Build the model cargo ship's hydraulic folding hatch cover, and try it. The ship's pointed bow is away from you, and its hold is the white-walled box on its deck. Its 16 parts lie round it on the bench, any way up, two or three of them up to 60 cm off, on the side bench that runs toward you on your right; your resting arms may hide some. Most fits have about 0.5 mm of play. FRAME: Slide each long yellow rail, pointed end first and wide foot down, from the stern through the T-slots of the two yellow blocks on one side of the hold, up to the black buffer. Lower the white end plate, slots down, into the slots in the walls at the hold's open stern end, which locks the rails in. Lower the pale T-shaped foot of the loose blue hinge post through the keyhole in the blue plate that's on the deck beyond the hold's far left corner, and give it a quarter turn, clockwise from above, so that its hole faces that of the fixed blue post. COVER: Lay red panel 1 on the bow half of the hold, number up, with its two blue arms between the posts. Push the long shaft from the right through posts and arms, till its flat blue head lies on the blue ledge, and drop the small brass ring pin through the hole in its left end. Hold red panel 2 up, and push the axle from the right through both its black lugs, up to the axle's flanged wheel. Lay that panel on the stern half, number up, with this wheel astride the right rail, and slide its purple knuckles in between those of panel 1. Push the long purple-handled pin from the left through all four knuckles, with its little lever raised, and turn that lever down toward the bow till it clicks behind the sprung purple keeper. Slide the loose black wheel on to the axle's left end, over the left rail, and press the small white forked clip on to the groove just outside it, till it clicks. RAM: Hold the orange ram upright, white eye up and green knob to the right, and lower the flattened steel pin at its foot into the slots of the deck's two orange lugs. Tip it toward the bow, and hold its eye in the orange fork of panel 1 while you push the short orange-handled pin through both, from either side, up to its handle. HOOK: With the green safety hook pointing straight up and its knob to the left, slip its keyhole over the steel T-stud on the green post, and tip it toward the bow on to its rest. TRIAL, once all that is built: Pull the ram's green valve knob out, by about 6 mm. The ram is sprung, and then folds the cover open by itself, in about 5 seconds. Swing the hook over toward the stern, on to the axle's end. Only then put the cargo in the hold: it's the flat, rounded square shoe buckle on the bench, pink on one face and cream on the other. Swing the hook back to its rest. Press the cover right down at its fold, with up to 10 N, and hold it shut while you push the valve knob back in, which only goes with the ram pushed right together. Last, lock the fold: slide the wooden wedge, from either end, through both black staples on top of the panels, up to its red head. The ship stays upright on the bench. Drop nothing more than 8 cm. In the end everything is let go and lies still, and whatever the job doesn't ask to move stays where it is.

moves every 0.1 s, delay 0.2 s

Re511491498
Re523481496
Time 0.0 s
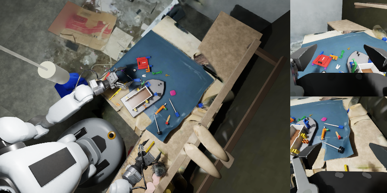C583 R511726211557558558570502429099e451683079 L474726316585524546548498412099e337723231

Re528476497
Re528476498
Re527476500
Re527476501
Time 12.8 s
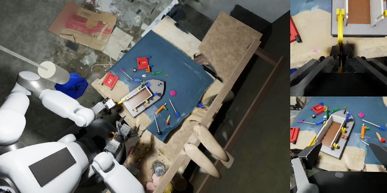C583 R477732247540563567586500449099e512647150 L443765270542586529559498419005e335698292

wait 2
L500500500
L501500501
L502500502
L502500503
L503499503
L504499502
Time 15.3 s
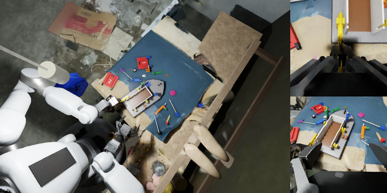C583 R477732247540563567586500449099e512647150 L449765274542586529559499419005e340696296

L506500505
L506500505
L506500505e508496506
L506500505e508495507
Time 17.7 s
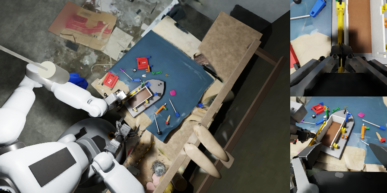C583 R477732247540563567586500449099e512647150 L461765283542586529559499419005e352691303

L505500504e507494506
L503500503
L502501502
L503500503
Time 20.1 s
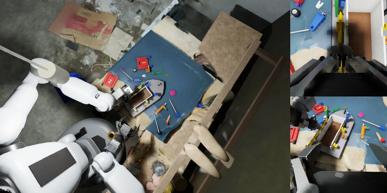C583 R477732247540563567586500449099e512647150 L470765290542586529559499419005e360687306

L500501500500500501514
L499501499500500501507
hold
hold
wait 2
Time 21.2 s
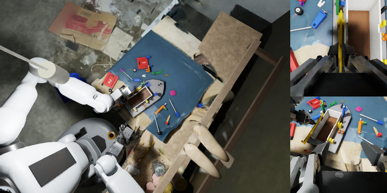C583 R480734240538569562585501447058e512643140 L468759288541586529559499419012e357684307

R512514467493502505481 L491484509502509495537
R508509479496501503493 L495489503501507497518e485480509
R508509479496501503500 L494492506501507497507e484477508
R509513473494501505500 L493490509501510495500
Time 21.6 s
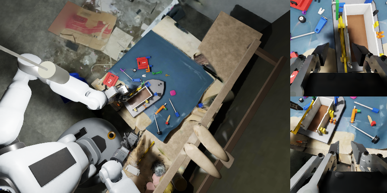C583 R484739229535575556584501446027e510639129 L465755290548584525549498413058e348678310

R513515469493502505500 L489490513502511496500
R510510480495502503500 L493493507501507497500
R510511479495502503500 L493493508501507497500
R511514474494501504500 L491492509501510496500
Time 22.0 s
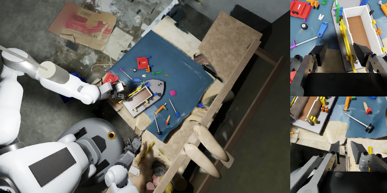C583 R487745219531582548583501444026e508636119 L462751294556580520537496407059e339669312

R515517468493502504500 L488491514502510496500
R511510479496502503500 L493494509502507497500
R510511479496502503500 L493494509501507497500
R511515475494501504500 L492493510501510496500
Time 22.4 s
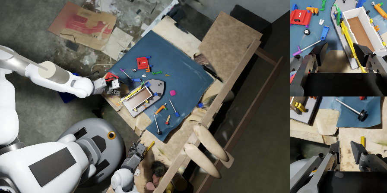C583 R491750209527587541582502443026e504634111 L459748298563577513525497403059e330661311

R514518469493502505500 L489492517502510495500
R511511480496502503500 L492495511501506497500
R510512483496502502500 L491496512502506498500
R508514483495501503500 L493494510502509496500
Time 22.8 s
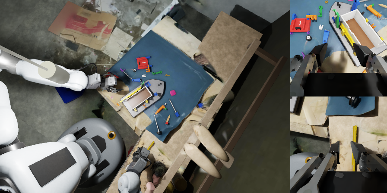C583 R495756199523591534581502441026e502633105 L455746302568573506512497401059e323655310

R509514483495502503500 L491495515502507497500
R508511487497501502500 L493497511501505498500
R506509489498501502500 L494497509501504498500
R503505493 L496499506
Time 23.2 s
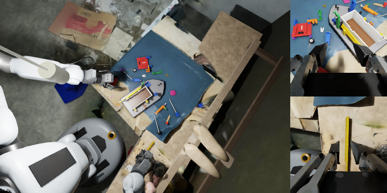C583 R498761193519594528580502440026e501633104 L453743305572569499500498400059e319651308

R501501498 L496499507501504499500
L496499506501506498500
L494500511501505498500
L494500509501505498500
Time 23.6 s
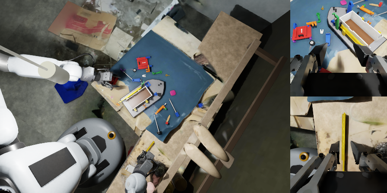C583 R499762192519594527580502440026e501633103 L452743307574567495493499400059e317649308

L494500510501505498500
L495501510501505498500
L496501508501502499500
L497501505
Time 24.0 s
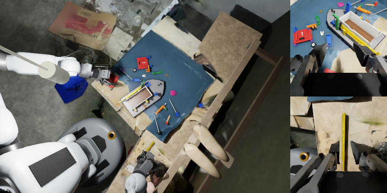C583 R499762191519594527580502439026e501633103 L450742309575565489485500401059e316648307

L499500501
L499500501
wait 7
R500503500
R500506500499500499500
R501506500
R501506500
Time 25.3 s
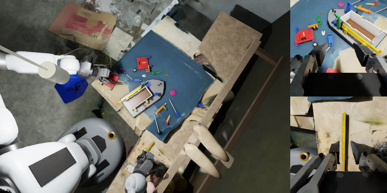C583 R498763192519594527580501440026e501633104 L450742310575565489485501401059e316648307

R502507500
R502506500
R502506501
R502507501499500499500
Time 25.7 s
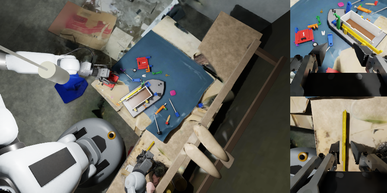C583 R498766191519595526580501440026e502634107 L450742310575565489485501401059e316648307

R502506501
R502506501
R503507501
R503505501
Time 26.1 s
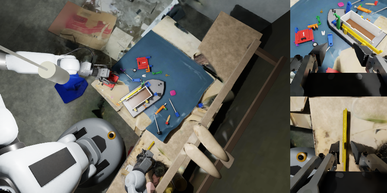C583 R498768192519595525580500440026e504635109 L450742310575565489485501401059e316648307

R503505502
R503507503
R502506502
R503505501
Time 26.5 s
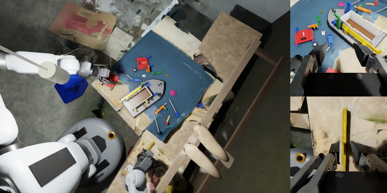C583 R499770192519595525580500440026e504636111 L450742310575565489485501401059e316648307

R503506502
R503505502
R502503502500500499475
R502501501500500499475
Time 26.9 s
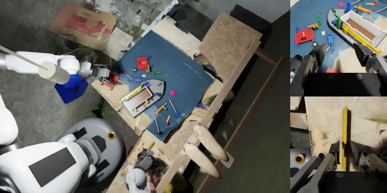C583 R499772192519595525580500440026e505637112 L450742310575565489485501401059e316648307

R502500501500500499485
hold
hold
hold
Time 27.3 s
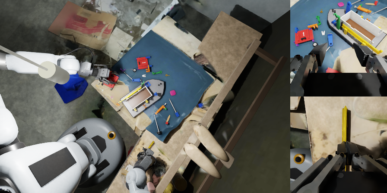C583 R499772193520595525580499440005e506637113 L450742310575565489485501401059e316648307

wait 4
R497488504500501500496
R492475509500502500496
R483478521502502500496
R478489528502503500496
R474495530501503501496
R482497520
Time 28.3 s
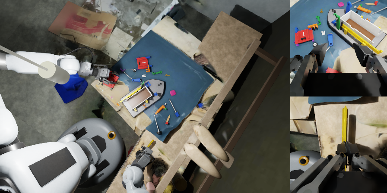C583 R495766199523594525576499436005e507637117 L450742310575565489485501401059e316648307

R483497520501501500496
R481498523500504500496
R475497531501503500496
R484498520
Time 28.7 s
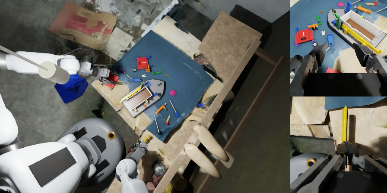C583 R488765208524594524574499432005e510641128 L450742310575565489485501401059e316648307

R484499519501501501496
R482499523501504500496
R478497531501503500496
R485499519
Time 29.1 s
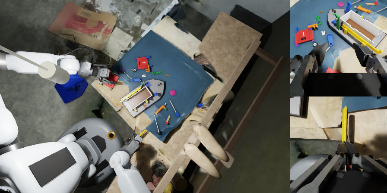C583 R481764218525594524571500429005e512645141 L450742310575565489485501401059e316648307

R487499520501502500496
R483500523501504499496
R477498531502504500496
R486499519
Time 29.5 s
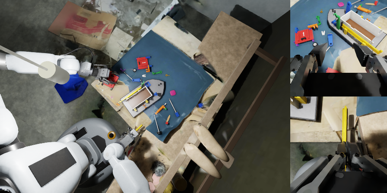C583 R474763227526593524568500427005e511650153 L450742310575565489485501401059e316648307

R487500520500502500496
R484501523500503500496
R481500527501503500496
R488500519e492499530
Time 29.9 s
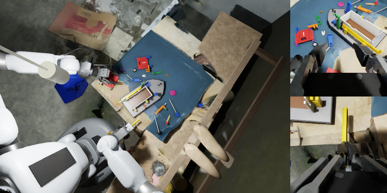C583 R466763236527593524565501424005e509655165 L450742310575565489485501401059e316648307

R490501516501502500496e493496526
R495502515
R494503512500501500496
R495503510
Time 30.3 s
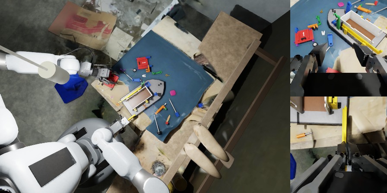C583 R462763243528593524563501422005e505656175 L450742310575565489485501401059e316648307

R496502508500502500496
R497502506
R496501506e496498510
R497501506e497497510
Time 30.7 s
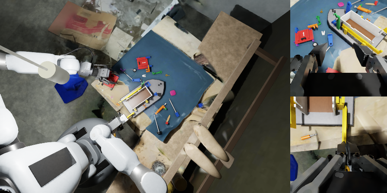C583 R460764247528593523561501421005e503657180 L450742310575565489485501401059e316648307

R498501507501501499496
R499501504
hold
hold
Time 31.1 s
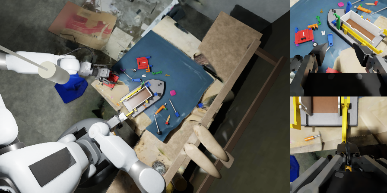C583 R458764249529593524560502420005e502657182 L450742310575565489485501401059e316648307

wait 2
R503501501
R506501503499500501496
R506501503
R504499503
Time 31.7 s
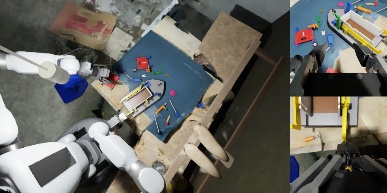C583 R459765249529593523560501420005e502657183 L450742310575565489485501401059e316648307

R501499502
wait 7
R501500500
R502500501
R502500501
R502499502
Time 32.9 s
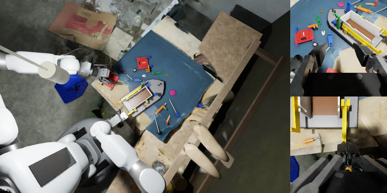C583 R460765250528593523560501420005e503657182 L450742310575565489485501401059e316648307

R503499502
R503500502
R503500501
R502500501
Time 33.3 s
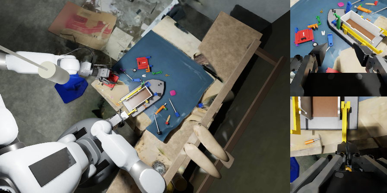C583 R461765251528593523560501420005e503657182 L450742310575565489485501401059e316648307

hold
hold
hold
hold
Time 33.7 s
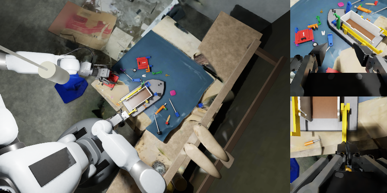C583 R462765251528593523560501420005e503657182 L450742310575565489485501401059e316648307

R503500502
R505500504
R505500504
R505500504
R506500504
R506500504
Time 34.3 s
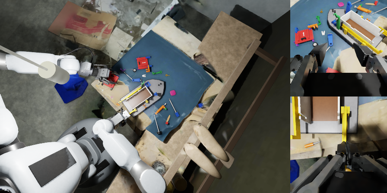C583 R464765252528593523560501420005e503656182 L450742310575565489485501401059e316648307

R505499504
R506499504
R506500504
R506500504
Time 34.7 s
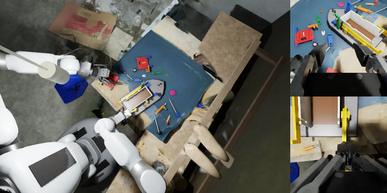C583 R466765254528593523560501420005e503656181 L450742310575565489485501401059e316648307

R506500504
R505499504
R505499504
R506500504
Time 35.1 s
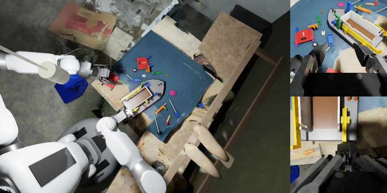C583 R468765255528593523560501420005e503655181 L450742310575565489485501401059e316648307

R506500504
R506500504
R505500504
R505499504
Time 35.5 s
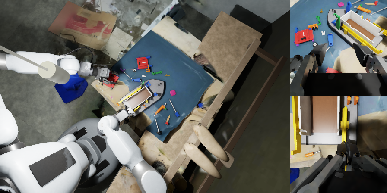C583 R470765257528593523560501420005e504655181 L450742310575565489485501401059e316648307

R505499504
R506500504e501504496
R506500504e501505496
R506500504
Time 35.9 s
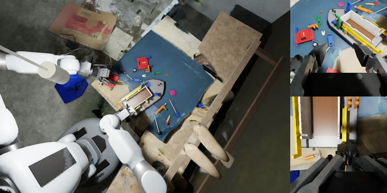C583 R472764258528593523560501420005e504655181 L450742310575565489485501401059e316648307

R506500504
R505500504
R505500504
R505500504
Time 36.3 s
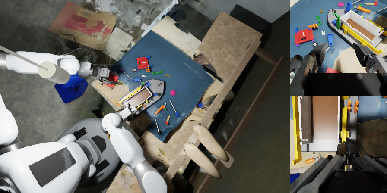C583 R474764260528593523560501420005e504656180 L450742310575565489485501401059e316648307

R505499504
R505499504
R506500504
R505500504e500505497
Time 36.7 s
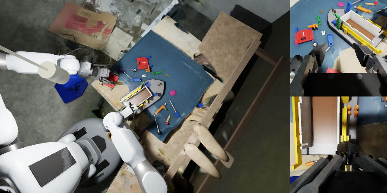C583 R476764261528593523560501420005e504656180 L450742310575565489485501401059e316648307

R505500504e500506497
R506500504
R505500504
R505500504
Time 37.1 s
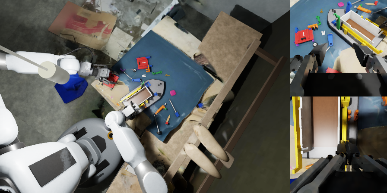C583 R478764263528593523560501420005e504657179 L450742310575565489485501401059e316648307

R505500504
R504500503
R503500502
R502500502
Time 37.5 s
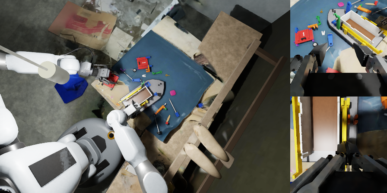C583 R480764264528593523560501420005e504656179 L450742310575565489485501401059e316648307

R502500502
R502500502e500505497
R502499502e500506497
R502500502
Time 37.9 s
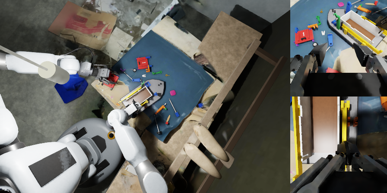C583 R481764265528593523560501420005e504657179 L450742310575565489485501401059e316648307

R504500503
R506500504
R506499505
R506499505
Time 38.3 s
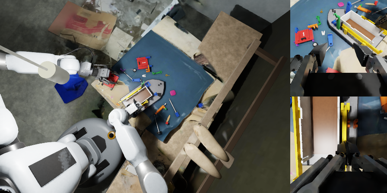C583 R482764266528593523560501420005e504658179 L450742310575565489485501401059e316648307

R506499504
R506500504
R506500505
R506499504
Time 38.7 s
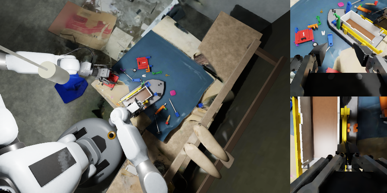C583 R485764267528593523560501420005e504658179 L450742310575565489485501401059e316648307

R506499504e499506498
R506500505e499507498
R505500504
R504500503
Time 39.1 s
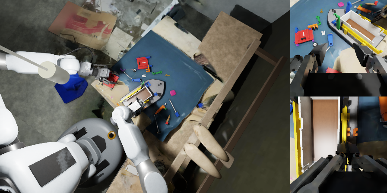C583 R487764269528593523560501420005e504658179 L450742310575565489485501401059e316648307

R504500503
R502500502
hold
hold
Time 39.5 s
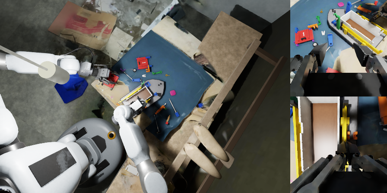C583 R488764270528593523560501420005e503659179 L450742310575565489485501401059e316648307

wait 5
R501500501500500500514
R500500501500500500507
hold
R498501499
R498501499
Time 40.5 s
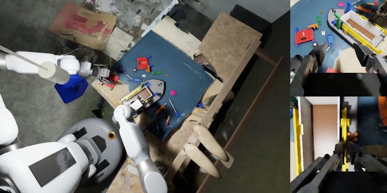C583 R488764270528593523560501420012e503659179 L450742310575565489485501401059e316648307

R498501499
R498501499
R498501499
R498501499
R498501499
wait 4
R496487497
R493475494
R494475486499493500540
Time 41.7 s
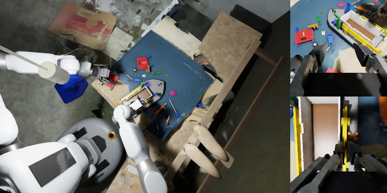C583 R487763269528593522560501420012e504658178 L450742310575565489485501401059e316648307

R496483476497486500540
R498492466496483499540
R498496465497482499522
R497499477498489500510
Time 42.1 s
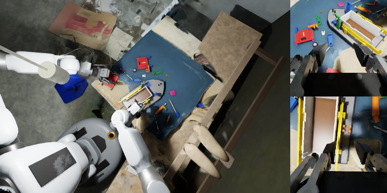C583 R485756261525594523572498431053e507652172 L450742310575565489485501401059e316648307

R498500477498489500500
R498499470497484500500
R501500475497490500500
R499500477497489499500
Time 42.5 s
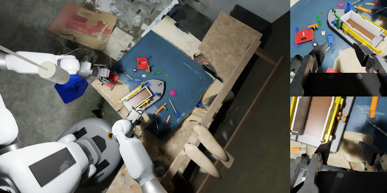C583 R484756250520595524585496447063e510648162 L450742310575565489485501401059e316648307

R498500471497484499500
R499500476498490500500
R499500476497489500500e502482487
R498500470497484499500e502475484
